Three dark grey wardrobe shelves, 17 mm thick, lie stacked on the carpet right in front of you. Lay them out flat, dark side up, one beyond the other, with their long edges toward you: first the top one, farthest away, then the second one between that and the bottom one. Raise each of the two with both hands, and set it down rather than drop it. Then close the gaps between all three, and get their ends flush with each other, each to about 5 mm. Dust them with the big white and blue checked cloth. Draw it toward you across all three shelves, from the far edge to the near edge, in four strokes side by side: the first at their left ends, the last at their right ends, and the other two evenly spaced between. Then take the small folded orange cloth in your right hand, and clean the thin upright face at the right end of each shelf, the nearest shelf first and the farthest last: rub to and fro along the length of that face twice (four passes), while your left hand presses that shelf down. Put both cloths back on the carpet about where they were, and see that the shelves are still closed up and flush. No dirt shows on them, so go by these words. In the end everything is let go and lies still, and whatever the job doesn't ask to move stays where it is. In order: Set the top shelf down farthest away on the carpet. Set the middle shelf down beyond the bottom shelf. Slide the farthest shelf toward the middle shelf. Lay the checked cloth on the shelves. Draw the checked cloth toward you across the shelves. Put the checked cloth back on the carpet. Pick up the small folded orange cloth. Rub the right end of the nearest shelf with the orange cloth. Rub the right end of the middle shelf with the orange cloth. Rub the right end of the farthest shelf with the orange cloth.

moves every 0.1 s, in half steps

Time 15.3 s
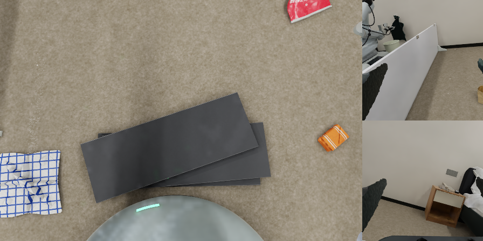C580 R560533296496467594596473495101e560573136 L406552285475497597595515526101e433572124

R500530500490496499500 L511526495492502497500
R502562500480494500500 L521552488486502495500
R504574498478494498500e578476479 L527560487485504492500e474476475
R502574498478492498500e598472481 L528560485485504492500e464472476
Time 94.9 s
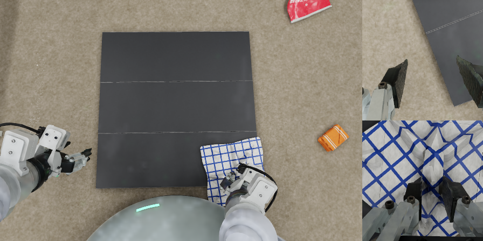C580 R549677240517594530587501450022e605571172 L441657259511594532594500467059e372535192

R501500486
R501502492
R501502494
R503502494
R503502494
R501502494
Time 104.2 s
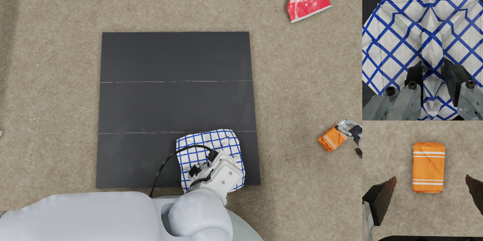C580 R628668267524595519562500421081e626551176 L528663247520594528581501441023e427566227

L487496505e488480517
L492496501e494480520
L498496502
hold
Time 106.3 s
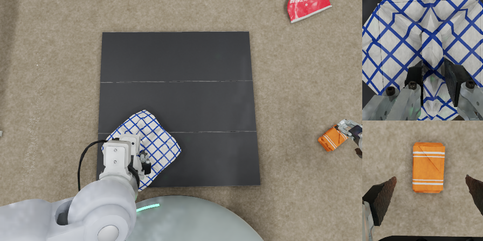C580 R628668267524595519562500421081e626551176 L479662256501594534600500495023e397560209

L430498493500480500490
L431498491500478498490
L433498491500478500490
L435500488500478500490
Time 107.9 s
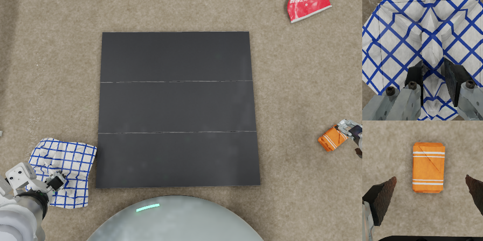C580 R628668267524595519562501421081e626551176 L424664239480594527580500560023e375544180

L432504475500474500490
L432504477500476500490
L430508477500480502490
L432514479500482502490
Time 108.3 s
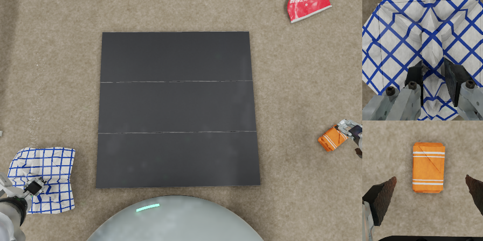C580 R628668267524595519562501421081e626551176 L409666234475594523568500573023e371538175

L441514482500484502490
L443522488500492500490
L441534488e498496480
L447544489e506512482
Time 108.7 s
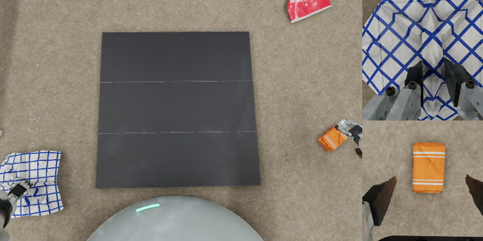C580 R628668267524595519562501421081e626551176 L398671231474594522564500577023e371537172

L469548493
L490542499
L492534497
L496524496500500502514
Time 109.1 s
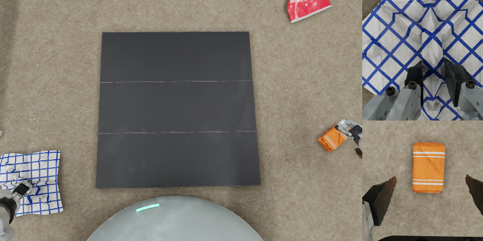C580 R628668267524595519562501421081e626551176 L396679231474594522564500577023e373541172

L496516496500500502508
L498508498500500500525
L498504498500500500520
L498502498498500500514
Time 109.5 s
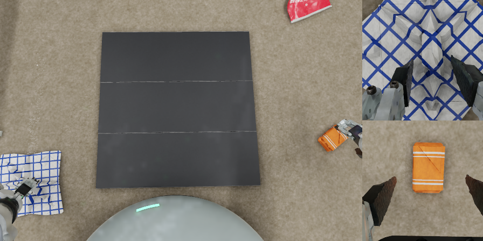C580 R628668267524595519562501421081e626551176 L396680231474594522564500577047e373542172

hold
hold
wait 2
L500484500500500500510
L500468500500500500510
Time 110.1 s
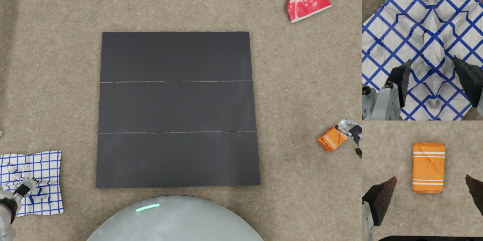C580 R628668267524595519562501421081e626551176 L396680230474594521564501577052e373541172

L502444504502500500507
L504428504
L524428520504510502500
L543436536506518503500
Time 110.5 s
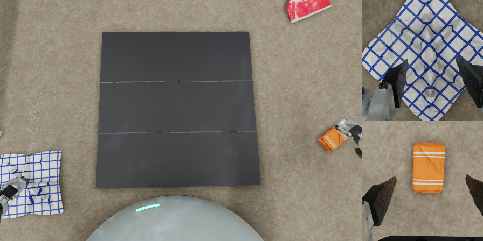C580 R628668267524595519562501421081e626551176 L397666233472593524567501574058e369534171

L547458533506518501500
L528478521504512502500
L519490512502508502500
L517492512502506500500
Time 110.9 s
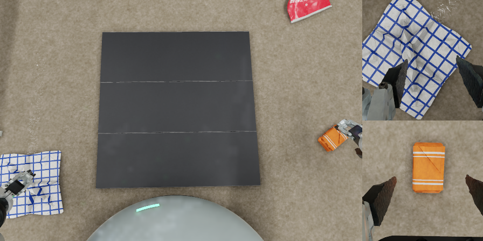C580 R628668267524595519562501421081e626551176 L402661237473592529573500569058e369534172

L513492507500506502500
L513492507500506502500e505510494
L515494510502506500500e503508494
L513494509502506500500
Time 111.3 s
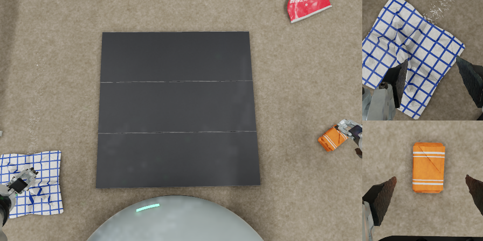C580 R628668267524595519562501421081e626551176 L404660239473591530575500566058e370535172

L511494507
L508496503
hold
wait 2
R498524500
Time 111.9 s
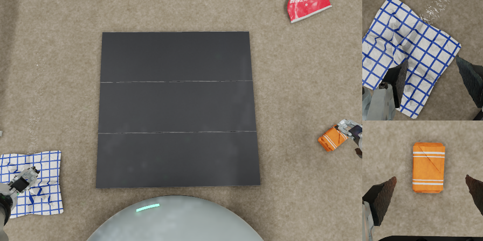C580 R628668267524595520562501421081e625552176 L406659240474591531576500565058e370535172

R498550502
R492560497
R494556495
R498542498
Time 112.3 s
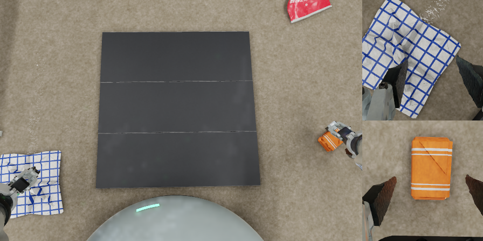C580 R628679267524595520562501421081e621557178 L406659240474591531576500565058e370535172

R498534498
R498522500500502500460
R496514500500502500460
R496506502500500500460
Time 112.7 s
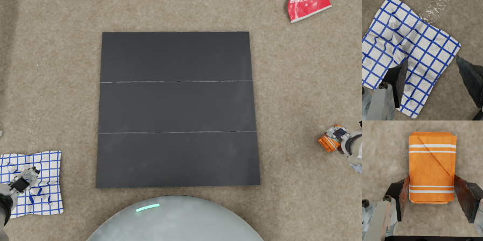C580 R628682267524595519561500421052e620559179 L406659240474591531576500565058e370535172

R496502502500500500460
R496502500500500500460
R496502500500500500460
R496502500500500500460
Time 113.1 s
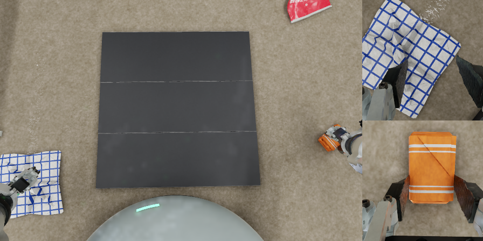C580 R628682267525595519561500421051e620559179 L406659240474591531576500565058e370535172

hold
R496500498
R496484498
R498468498
R504444502
R504428502
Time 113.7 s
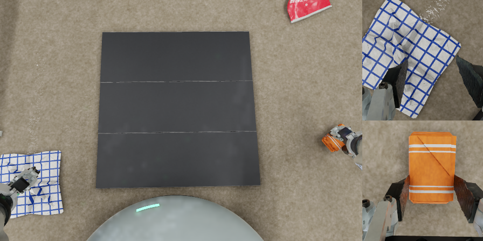C580 R628675267524595519561500421051e622556178 L406659240474591531576500565058e370535172

R493440505502488500490e522470480
R487458505502478500490e520474484
R482482502500470500490 L527504507502510500500
R482492504500464500490 L555506513504520500500
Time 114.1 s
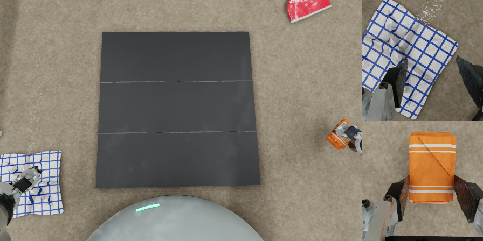C580 R625668268521595523571501430051e626550175 L407659240474591532578500562058e370536172

R478500502498462500490 L573510513504524498492
R478500498498462498490 L569508513504524500492
R478500502500462500490 L567508513504522500490
R478500502500462500490 L569508515504522498494
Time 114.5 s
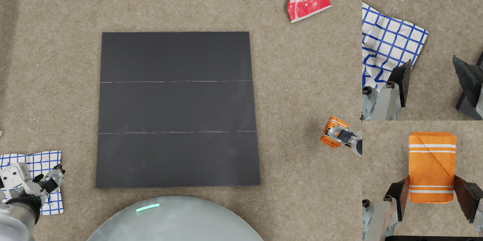C580 R620668269513595528589501455051e630545177 L423661243481590540589499546049e374543175

R480502500498462498490 L567508515502522498492
R478500502498462500490 L567510515504524500494
R477498506500462500490 L567508515504524500492e522536500
R481498506500462498490e517468528 L567510511502522500494e522534498
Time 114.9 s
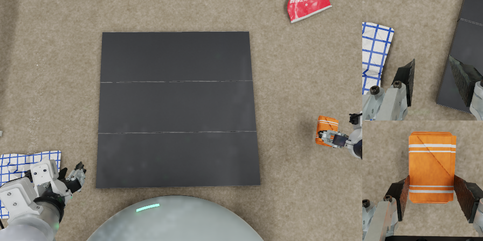C580 R614668270505595531598501482051e633540180 L437662246488589545596498529041e378549177

R480500504500462500490e517468532 L565508516504522498492
R483498506500462500490 L565510514504522498495
R483500504498464498490 L563510514504522500492
R482500504500464498490 L567510515504524500494
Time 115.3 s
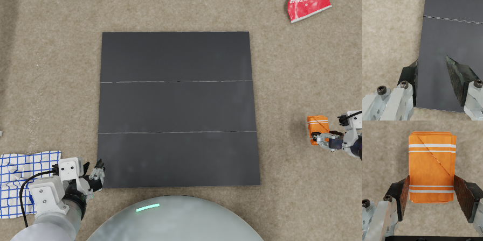C580 R609669271497595531600500510051e635536185 L450664249496587549599497513032e382555179

R479500506500462500490 L567510515504524500492
R483500504500464500490 L565510514504522500494
R483498506500464498490 L567510515504522498492e525528508
R483498506500464498490e503486528 L565510514504524498494e525528506
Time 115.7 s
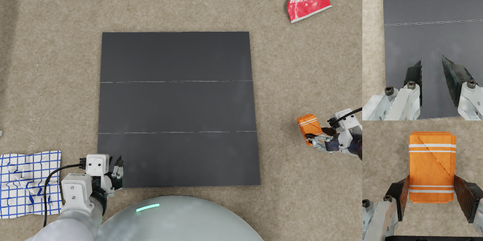C580 R605669271489595529594500534051e635535188 L463665252504586551600497497025e386560182

R481498508500464500490e503488530 L565510514502522500492
R485500507500462500490 L565510514504522500494
R483500506500464500490 L569508517504524500492
R483500508500464498490 L563512512502524500494
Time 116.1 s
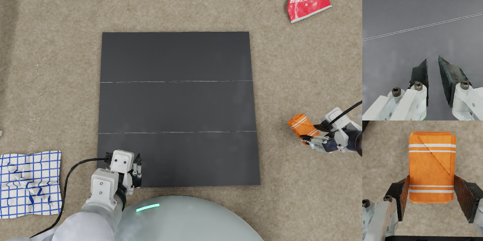C580 R600669272481595524579500561051e635533194 L478667255513584552598498478015e392565187

R479500510500464500490 L565508516504524498493
R477500508500464500490 L563510514504522500495
R479500508500464500490 L565510514504522500495e532522517
R477498508500464500490 L567510515504524500500e532522517
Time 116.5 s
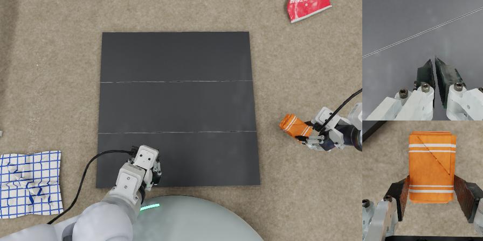C580 R595669273475595517559501580051e634535198 L492669258523583551592499461006e398568192

R479498510502464500490 L557514514504520500492
R477500508502464500490 L555516513504520500495
R479502508500464500490 L533528507502512500500
R477500508500464500490 L514538505500506500500
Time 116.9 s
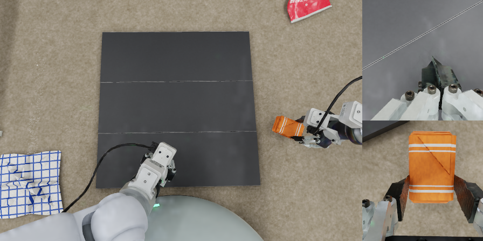C580 R590670273471595511538501592051e633536202 L501671260528582551587500451000e403571196

R479504510500468500490 L502544502
R479510508500470500490 L500540502
R483522506500482500490 L498526502
R488530503 L498514498
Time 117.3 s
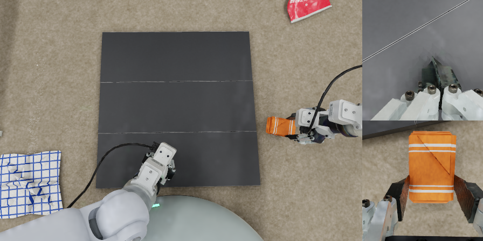C580 R586673274470595505519500598051e629540207 L501679260528582550587500450000e406573196

R492528499 L502506498e505506490
R494524501 L504506498e505506490
R498520502 L502506498
R498516502
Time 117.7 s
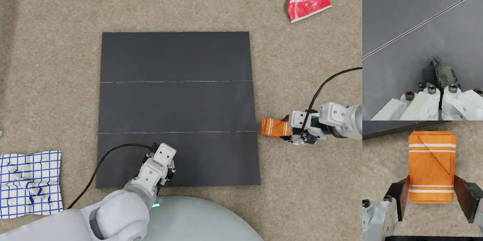C580 R584677274470595505519501598051e627543208 L501680260528582550587500450000e407573195

R498514502 L502502500
R498512502
R496512500 L500504500
R498514502 L500506498
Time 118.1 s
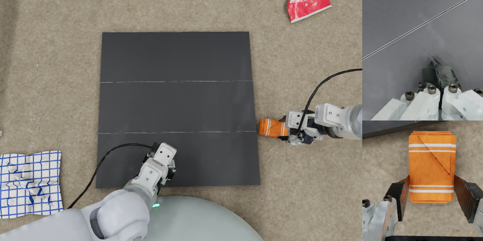C580 R584680274470595505519501598051e626545208 L501680260529582550587500450000e407573195

R498510500 L498506498
R500504500 L496506496
L496506496
L496506496
L496506496
L496506496
L496506496
L496506496
L496506496
L496506496
L496506496
L496506496
L496506496
L496506496
R488500499 L494508495
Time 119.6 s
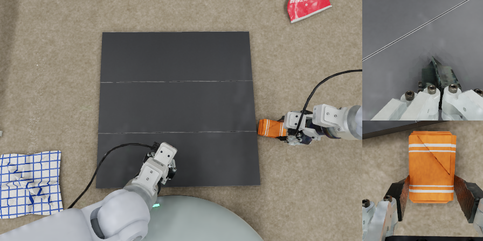C580 R583681274470595505519500598051e625546208 L502680261529581550587500450000e407574195

R474500499 L495510493
R474500479 L493510491
R484500460 L493512491
R494500435 L493514491
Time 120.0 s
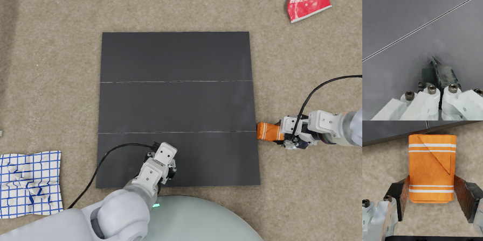C580 R581681271471595506519500598051e626545207 L502680261530581551587499450000e407574195

R493500423 L491514489
R493500427 L489514487
R493500427 L489514487
R493498425 L489514487
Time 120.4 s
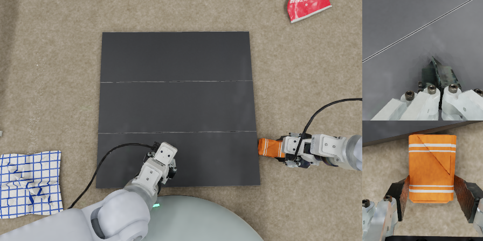C580 R581681259471595506519499598051e630541201 L502680261530581551587499450000e407574195

R493500427 L489514487
R493500427 L489514487
R493498425 L489514487
R493500427e511486469 L489514487
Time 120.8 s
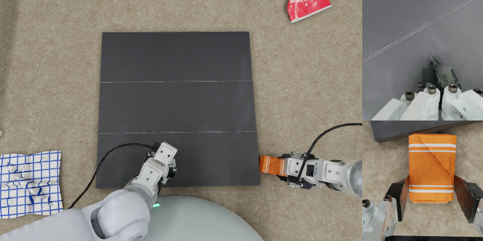C580 R581681244471595506519500598051e634536195 L502680261530581551587499450000e407574195

R492500437e509490473 L489514487
R493498449 L489514487
R493498485 L489514487
R490498523 L489514487
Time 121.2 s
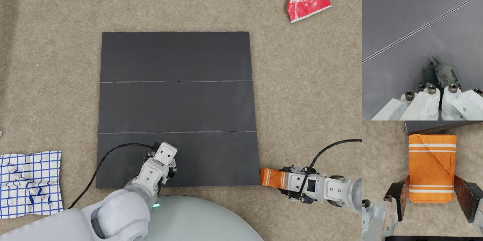C580 R581681237471595505519501598051e635535193 L502680261530581551587499450000e407574195

R490498561 L489514487
R492498580 L489514487
R493498574 L489514487
R493496572 L489514487
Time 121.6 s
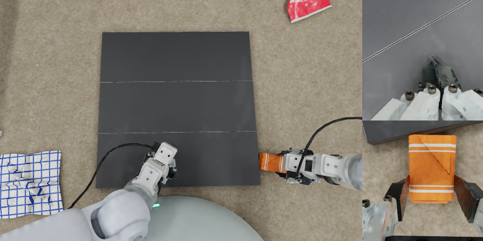C580 R581681248471595505519501598051e633539196 L502680261530581551587499450000e407574195

R493498576 L489514487
R491496573 L489514487
R491496573 L489514487
R493498576 L489514487
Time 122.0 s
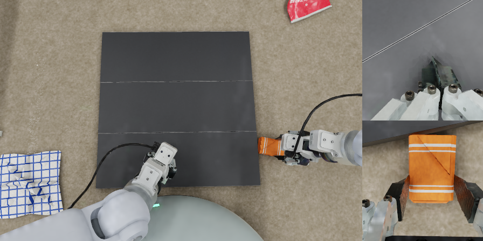C580 R581681262471595504519501598051e628544201 L502680261530581551587499450000e407574195

R491496573e476530524 L489514487
R492496564e478526518 L489514487
R491496555 L489514487
R492496515 L489514487
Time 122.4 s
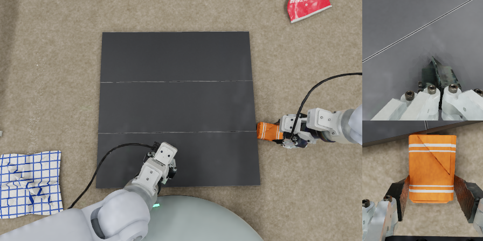C580 R580681272471595505519501598051e625548205 L502680261530581551587499450000e407574195

R494496479 L489514487
R496500441 L489514487
R493500425 L489514487
R493500429 L489514487
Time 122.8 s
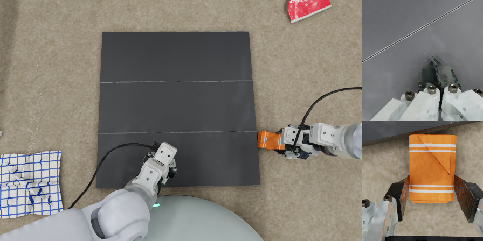C580 R581681265471595506519500598051e628545201 L502680261530581551587499450000e407574195

R493498429 L489514487
R493498425 L489514487
R493500429 L489514487
R493500427 L489514487
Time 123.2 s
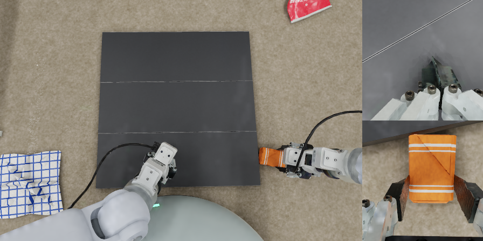C580 R581681251471595506519499598051e632540195 L502680261530581551587499450000e407574195

R493498423 L489514487
R493500427 L489514487
R492500437e509488473 L489514487
R493498447e508488475 L489514487
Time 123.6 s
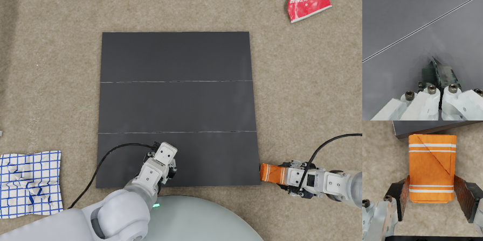C580 R582681238471595506519500598051e634537191 L502680261530581551587499450000e407574195

R491498485 L489514487
R492498525 L489514487
R490498561 L489514487
R492498580 L489514487
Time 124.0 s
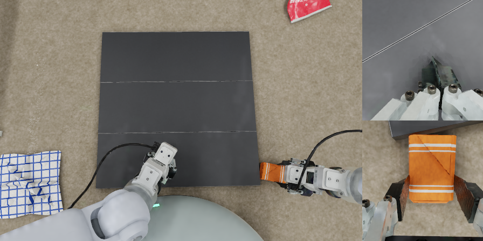C580 R581681240471595504518501598051e634538191 L502680261530581551587499450000e407574195

R493496574 L489514487
R493496574 L489514487
R491498575 L489514487
R491498573 L489514487
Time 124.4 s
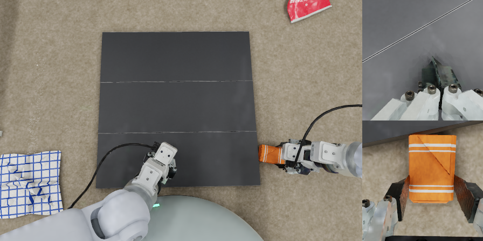C580 R581681256471595504519501598051e630543196 L502680261530581551587499450000e407574195

R493496574 L489514487
R493496576 L489514487
R491496571 L489514487
R492496562 L489514487
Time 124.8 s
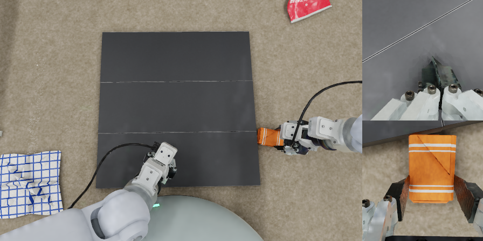C580 R581681267471595505519501598051e626547202 L502680261530581551587499450000e407574195

R493498554 L489514487
R505496535e487514509 L491510489
R519494516e498504498 L493506491
R515496515508502501490 L494490501
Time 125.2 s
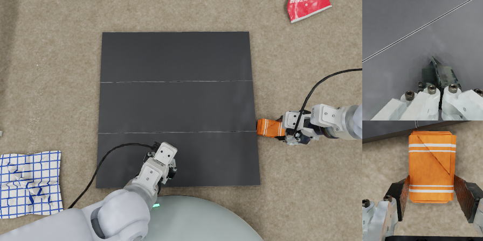C580 R582680275470595507519499598051e624550204 L502680261529581550587499450000e407574196

R508500521516500498490 L495474514
R499500510510500499490 L497472548
R494500499 L501478572
L500490564
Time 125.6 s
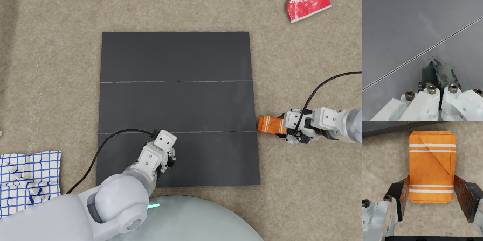C580 R583681277471595512519493598051e624549203 L501676269529582550587500450000e407572200

L496496562e516502518
L497498568e520502522
L495494572
L494500562
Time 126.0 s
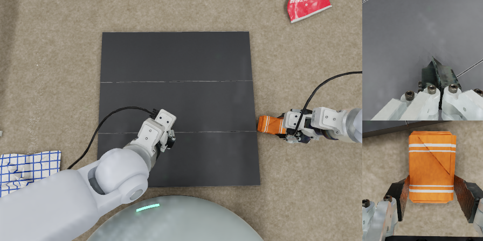C580 R583681277471595512519493598051e624550203 L501676282529582550587500450000e410572204

L497504550
L496504544
L496502538
L498500522
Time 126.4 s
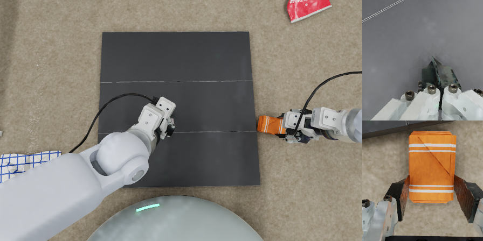C580 R583681277471595512519493598051e624550203 L500677289529582550587500450000e413572208

L498504516
L501508514
L500506518
L500504518
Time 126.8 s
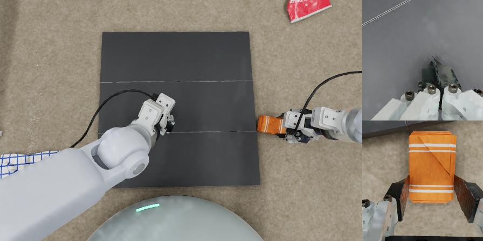C580 R583681277471595512519493598051e624550203 L500679291529582549587500450000e415572209

L503504514
L501504508
L500504504
L500506502
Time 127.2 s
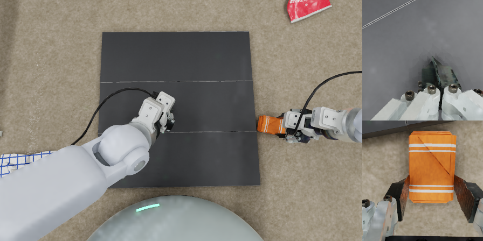C580 R583681277471595512519493598051e624550203 L500680293529582550587500450000e416572210

L502506500
L500506498
L496506496
L497506494
L497506494
L497506494
L496506496
L496506496
L497506494
L497506494
L497506494
L497506494
L497506494
L497506494
R490500499 L497508494
